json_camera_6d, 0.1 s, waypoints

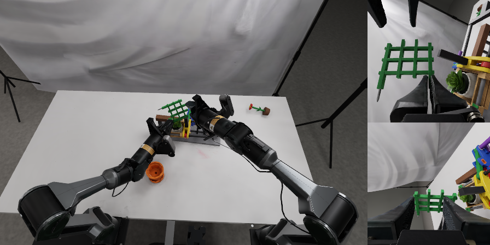R 27 -47 711, -54 -39 74, 34 71 62, 42. L -52 7 767, 50 -67 55, 32 73 60, 5. Camera 910, 0 -57 -82
{"right": {"position": [0.027, -0.047, 0.711], "rotation": [0.768, -0.588, 0.253, 0.336, 0.707, 0.622], "gripper": 0.042}, "left": {"position": [-0.052, 0.007, 0.767], "rotation": [0.805, 0.129, -0.579, 0.317, 0.731, 0.604], "gripper": 0.005}}

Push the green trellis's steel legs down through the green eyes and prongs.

{"right": {"position": [0.027, -0.047, 0.711], "rotation": [0.766, -0.591, 0.254, 0.337, 0.705, 0.625], "gripper": 0.041}, "left": {"position": [-0.056, 0.004, 0.760], "rotation": [0.803, 0.116, -0.584, 0.343, 0.713, 0.612], "gripper": 0.000}}
